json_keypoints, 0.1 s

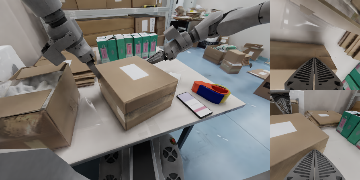R 342 -42 889, 13 81 -57, 99 -8 12, 0. L 202 195 898, 29 -20 -94, 77 63 11, 0. Base. Camera -233 27 1162, 78 0 -63, -1 -100 -2
{"right": {"points": [326.5, -139.9, 957.7, 332.0, -41.7, 888.3, 351.8, -43.2, 890.6]}, "left": {"points": [167.3, 219.0, 1010.1, 210.1, 201.4, 898.9, 194.8, 188.7, 896.8]}, "base": [0.0, 0.0, 0.000]}

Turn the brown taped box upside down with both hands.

{"right": {"points": [323.6, -150.0, 957.7, 331.3, -52.0, 888.1, 351.0, -54.0, 890.4]}, "left": {"points": [174.7, 213.5, 1010.1, 216.7, 194.4, 898.9, 201.0, 182.2, 896.9]}, "base": [0.1, -0.1, 0.000]}
